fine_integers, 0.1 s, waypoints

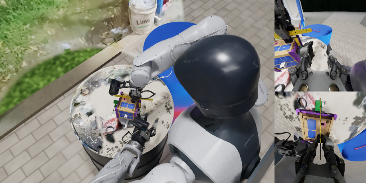R 385 5 200, 11 9 -99, 61 -79 -1, 13. L 257 12 178, 26 -97 -1, -97 -26 0, 41. Camera -13 398 1192, 36 -37 -86, -72 -70 0
38484,537,20002,-29169,-9891,-2041,1348,25665,1211,17812,14041,-10772,13974,4123

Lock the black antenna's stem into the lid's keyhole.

38453,446,19956,-28217,-12111,-1959,0,25649,1205,17811,14012,-10830,13960,4200
